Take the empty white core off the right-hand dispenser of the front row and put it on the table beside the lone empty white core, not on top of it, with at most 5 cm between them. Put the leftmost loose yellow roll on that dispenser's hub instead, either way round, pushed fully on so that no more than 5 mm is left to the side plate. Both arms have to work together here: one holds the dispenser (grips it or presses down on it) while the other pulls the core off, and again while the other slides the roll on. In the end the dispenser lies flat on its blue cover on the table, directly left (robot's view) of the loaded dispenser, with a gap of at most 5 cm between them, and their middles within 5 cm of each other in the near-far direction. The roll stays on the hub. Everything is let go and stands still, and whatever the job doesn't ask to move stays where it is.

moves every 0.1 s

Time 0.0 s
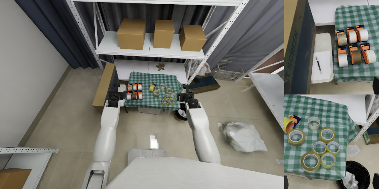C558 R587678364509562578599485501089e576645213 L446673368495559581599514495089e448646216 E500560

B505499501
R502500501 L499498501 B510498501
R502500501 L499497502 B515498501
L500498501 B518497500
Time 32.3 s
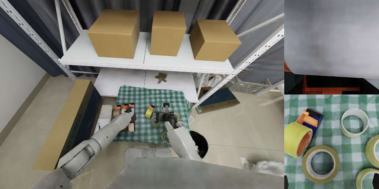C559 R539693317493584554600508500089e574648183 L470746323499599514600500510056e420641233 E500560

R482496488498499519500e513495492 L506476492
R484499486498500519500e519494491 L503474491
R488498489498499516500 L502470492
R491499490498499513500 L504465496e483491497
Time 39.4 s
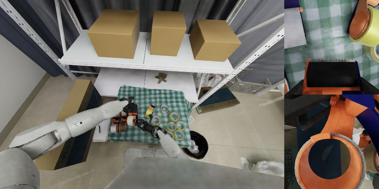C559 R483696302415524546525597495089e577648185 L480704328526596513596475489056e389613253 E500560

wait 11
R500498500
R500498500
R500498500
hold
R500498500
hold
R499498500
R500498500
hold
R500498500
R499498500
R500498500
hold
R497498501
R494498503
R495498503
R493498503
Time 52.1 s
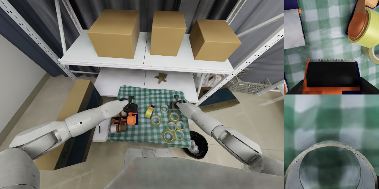C559 R583742356500594534600500499081e611634249 L480703328527595514596474489056e390613253 E500560

R498505501
R499505501
R498504501
R498501501
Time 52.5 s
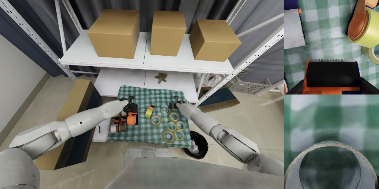C559 R583744356500594534600500499081e609634250 L480703328527595514596474489056e390613253 E500560

R498499501
R498498502
R498498501
R498498501
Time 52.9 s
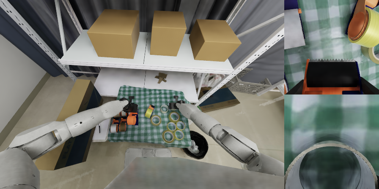C559 R583744356500594534600500499081e609634250 L480703328527595514596474489056e390613253 E500560

R499498500
R500498500
R500498500
R500498500
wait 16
R500501500
R500504500
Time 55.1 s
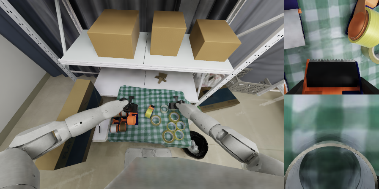C559 R583745356500594535600500499081e608634250 L480703328527595514596474489056e390613253 E500560

R499504500
R498504500
R497504501
R500500500
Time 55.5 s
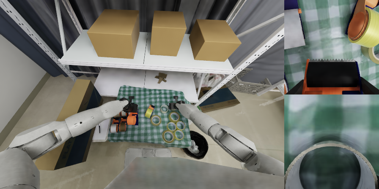C559 R583746357500594535600501499081e607634251 L480703328527595514596474489056e390613253 E500560

R500500500
hold
hold
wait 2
R500500499500500500514
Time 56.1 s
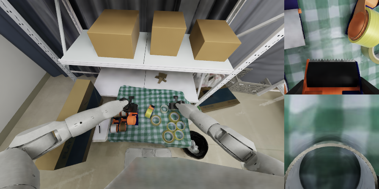C559 R583747357500594535600501499082e607634251 L480703328527595514596474489056e390613253 E500560

R500499499500500500509
R500499499500500500508
R499497501
R499497501
R500497501
R500493501
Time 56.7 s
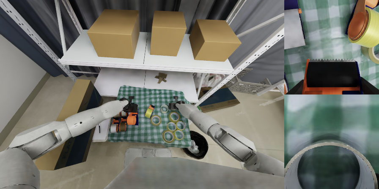C559 R583747357500594535600500499088e607634251 L480703328527595514596474489056e390613253 E500560

R501487503
R501484503
R507484502
R508482500
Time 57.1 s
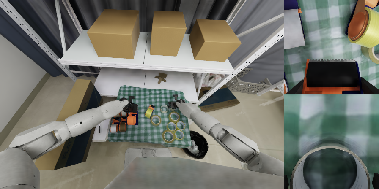C559 R582742358499594535600501500088e609633251 L480703328527595514596474489056e390613253 E500560

R506479497
R497471487498500500500
R491464478497500500500
R482474472495499500492
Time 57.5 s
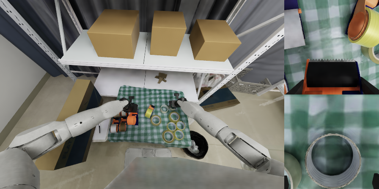C559 R580730354500594533600501499087e616632245 L480703328527595514596474489056e390613253 E500560

R477488469494499500492
R476495472494500500494
R469496471493499502492e500501494
R467496472492499501492e499500498
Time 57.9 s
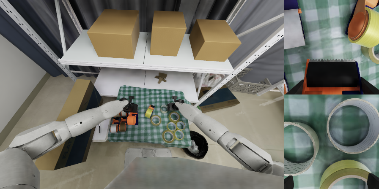C559 R573728344500597525600501498077e617634240 L480703328527595514596474489056e390613253 E500560

R471494475493499500495
R473491480494500500491
R472492478494500501491
R467496473493499501495e497499501
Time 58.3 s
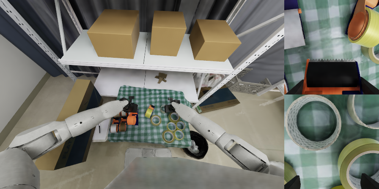C559 R561725334500599515600500498063e614635239 L480703328527595514596474489056e390613253 E500560

R466498470492499501492e499497505
R470495473493499501492
R476489484495501500495
R477495484495501500495e508485523
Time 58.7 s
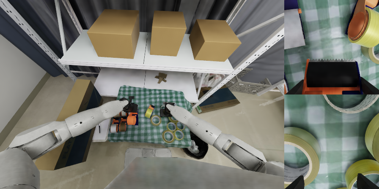C559 R548726322499600504600501499055e614635241 L480703328527595514596474489056e390613253 E500560

R479501484496499500495
R488500493497500500500
R498495505e508482526
R502498511e505486520
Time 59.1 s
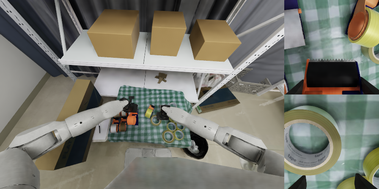C559 R541727317498600499600502500051e616630250 L480703328527595514596474489056e390613253 E500560

R505503509
R504508503
R501509498
R499508497e500492512
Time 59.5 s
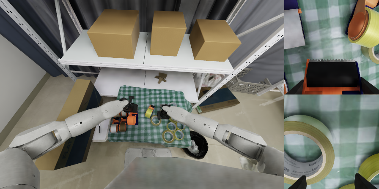C559 R543731318499600500600501499051e616628253 L480703328527595514596474489056e390613253 E500560

R497507498e500490515
R500504503
R503499512
R502498507
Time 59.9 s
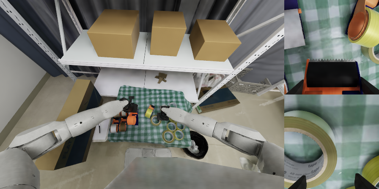C559 R543734317500600499600500499051e616627256 L480703328527595514596474489056e390613253 E500560

Re500495506
R498498501e500495505
R499497502
R500497504
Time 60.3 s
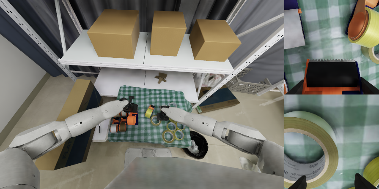C559 R543734317499600499600501499051e616626257 L480703328527595514596474489056e390613253 E500560

hold
hold
hold
R499498500
R500498500
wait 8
R500498500
R500498500
R500498500
R499498500
hold
hold
hold
R501506500
R501513500500499499500
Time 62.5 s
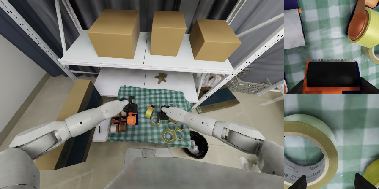C559 R543735318499600500600501499051e616627258 L480703328527595514596474489056e390613253 E500560

R501516499
R498515498
R497508499e495497507
R499507499e496496508
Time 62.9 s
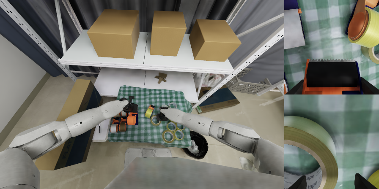C559 R543740317500600500600500500051e613628258 L480703328527595514596474489056e390613253 E500560

R500506502
R500504507
R499502504
R498503501
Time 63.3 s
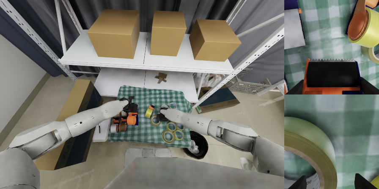C559 R544743317500600499600500500051e612627260 L480703328527595514596474489056e390613253 E500560

R498505500
R499506500e496497506
R498505499e496496507
R498501501
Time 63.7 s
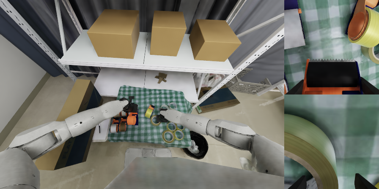C559 R544746316501600499600499501051e611627261 L480703328527595514596474489056e390613253 E500560

R498498504
R498497504
R499498502
R499498501
R499498501
R499498501
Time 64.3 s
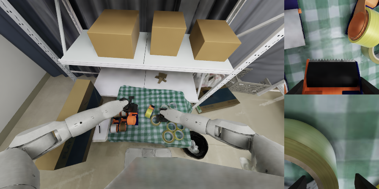C559 R544746317501600499600499500051e610627262 L480703328527595514596474489056e390613253 E500560

R499498501
R499498500
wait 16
R500498500500500500460
R500498500500500500460
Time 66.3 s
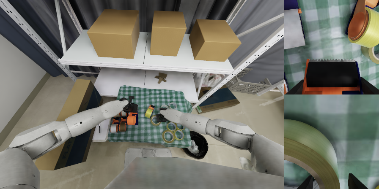C559 R543746317500600499600500500037e610627262 L480703328527595514596474489056e390613253 E500560

R501498500500500500463
R501499500500500500481
R501499500500500500481
R500498500500500500481
R503487499
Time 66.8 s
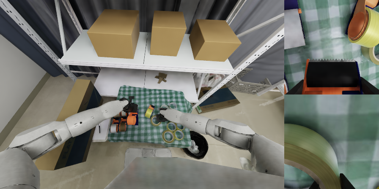C559 R543746317500600500600500500019e611627261 L480703328527595514596474489056e390613253 E500560

R505475498
R505459497500500505490
R508450501501500508490
R509443502501501511490
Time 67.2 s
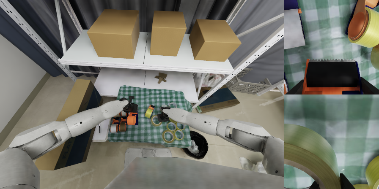C559 R543734314495600499600505501019e620623260 L480703328527595514596474489056e390613253 E500560

R508442501501501513490
R500453497501501516490
R494466494501501518490
R490479492500501518490
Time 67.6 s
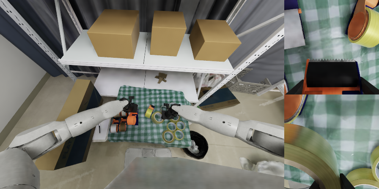C559 R543715315471596501596529499019e634614255 L480703328527595514596474489056e390613253 E500560

R485484489500501519490
R483490488500501519490
R482491489500502520490
R483493490501503520490e504505480
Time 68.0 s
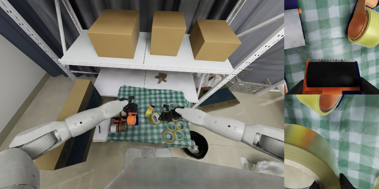C559 R534710311445583502583555498019e638613249 L480703328527595514596474489056e390613253 E500560

R483494492501503520490e502507480
R483497489500502520490
R482498487500502520490
R481496489500502520490
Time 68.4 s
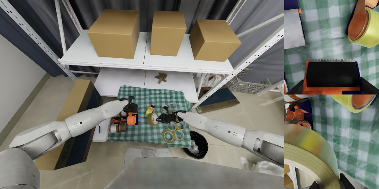C559 R528709308424565506565576497019e638617243 L480703328527595514596474489056e390613253 E500560

R481495490500502520490
R478493492501502520490
R477492493501503521490
R477492492501502521490
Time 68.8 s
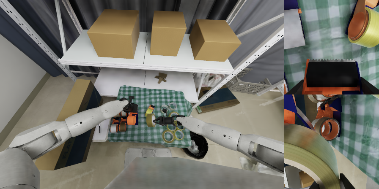C559 R521707305409541509541591497019e635621240 L480703328527595514596474489056e390613253 E500560

R477493492501502520490e481519489
R476495492500502519490e478520489
R474495491499502519490
R472497490500501517490
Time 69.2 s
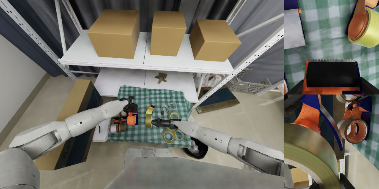C559 R514706303403519512519598497019e628627237 L480703328527595514596474489056e390613253 E500560

R471496494501501516490
R470499497500501511490
R471499500500501507490
R476497501501501505490
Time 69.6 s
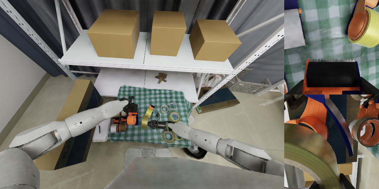C559 R503707301401505513505600497019e618634237 L480703328527595514596474489056e390613253 E500560

R482497501500500504490
R486499501
R488499502e488505498
R489497502e490504497
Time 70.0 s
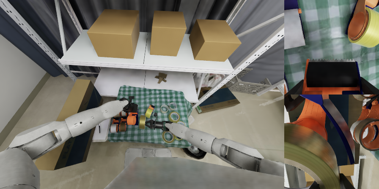C559 R499708302401504513503600498019e614636238 L480703328527595514596474489056e390613253 E500560

R489496502
R489498499
R490498500
R491498500
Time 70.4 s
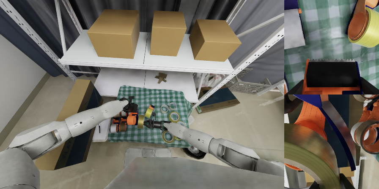C559 R496709302401503513503600497019e611638238 L480703328527595514596474489056e390613253 E500560

R493496500
R496496500
R498496500
R498496499
R498496499
R498495499
R498495500
R498496500
R498496500
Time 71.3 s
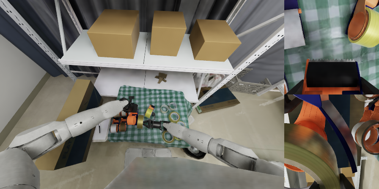C559 R495709302401503513502600497019e610638238 L480703328527595514596474489056e390613253 E500560

R499497500
R499497500
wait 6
R496499501
R491500502501501500490
R488501503
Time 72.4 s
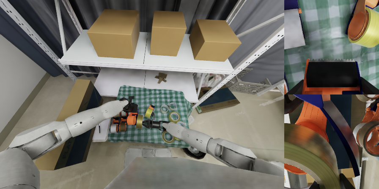C559 R493708302401502513501600498019e609638238 L480703328527595514596474489056e390613253 E500560

R486502503
R489501504
R491499504
R493493504
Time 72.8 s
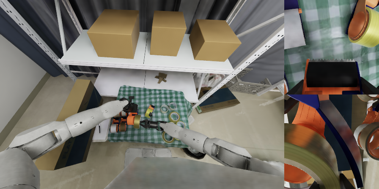C559 R488709302401502513502600497019e606640239 L480703328527595514596475489056e389613253 E500560

R495489505
R496487504501500498490 L501498500
R498486503501500496490 L502498500
R501489502500499493490 L501498501
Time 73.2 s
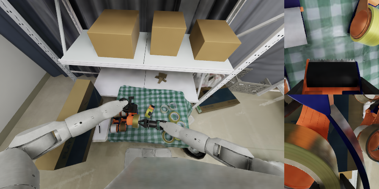C559 R487707303401508514508600497019e608639239 L480704328526596513596475489056e389613253 E500560

R502489502499499491490 L501498501
R502489502499499490490
R503489502500500490490e512494495
R501491502500500493490e507496495
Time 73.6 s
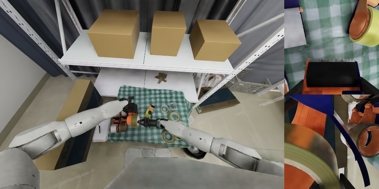C559 R488706304404524513524597496019e612637238 L480703328527595514596474489056e389613253 E500560

R498493502500500496490
R495497500
R494500500
R492501501
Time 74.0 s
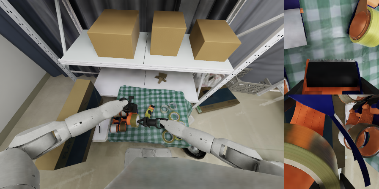C559 R487706304404526513526596495019e612637238 L480703328526595514596475489056e389613253 E500560

R493500501
R497499502
R500498502
R500498502
R500498502
R500497502
R500497502
R500498501
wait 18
R500498500500500500516
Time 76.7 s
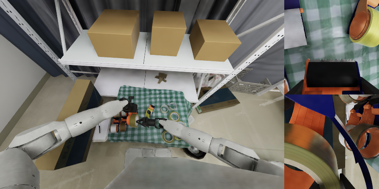C559 R485706304404526513526597496019e611638238 L480703328527595513596475489056e389613253 E500560

R500498500500500500515
R500498500500500500514
hold
L501497500
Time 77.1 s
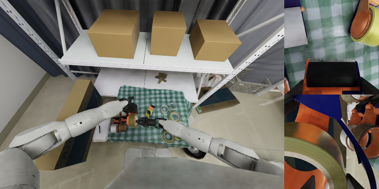C559 R485706304404525512525597496032e611638238 L479704327526596513596475489056e389613253 E500560

L500498500
L500498500
R511497499 L500497501
R520494498499500499500 L501497501
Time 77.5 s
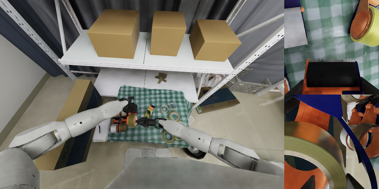C559 R485705304404526512525597496032e611638238 L479704328526596513596475489056e389613253 E500560

R521490497499500499514 L500498500
R520490499499500499513
R508486499500500500531
R499485496500500500524
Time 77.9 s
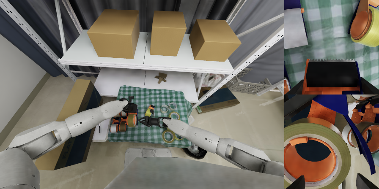C559 R491701304404526512526597496054e617634237 L479704328526596514596475489056e389613253 E500560

R492483496500500500533
R492484497499500500521
R492491499499500500515
R492497501500501500505e493504496
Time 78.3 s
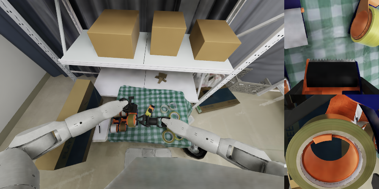C559 R487694303404525512525597495088e617634237 L479704328526596514596475489056e389613253 E500560

R493502501e492504496
R491502499
R492504497
R493505498
